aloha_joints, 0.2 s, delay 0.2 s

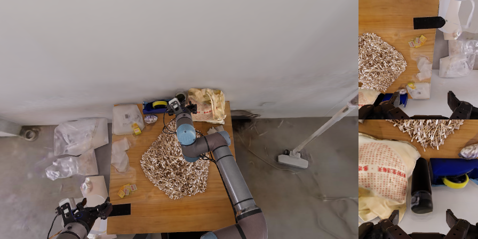R joints 104 -53 74 -155 -98 9, 826 1 245, 71 3 -70, -4 100 1, 87. L joints 71 -126 113 -103 -83 -16, 374 358 405, 46 -2 -89, 1 100 -2, 88. Camera 467 25 1280, 25 -1 -97, -3 -100 0
[1.243, -2.200, 1.966, -1.795, -1.441, -0.285, 1.00, 1.823, -0.923, 1.290, -2.706, -1.714, 0.165, 1.00]

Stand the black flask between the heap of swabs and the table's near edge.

[1.243, -2.200, 1.966, -1.795, -1.441, -0.285, 1.00, 1.829, -0.884, 1.253, -2.705, -1.733, 0.185, 0.79]
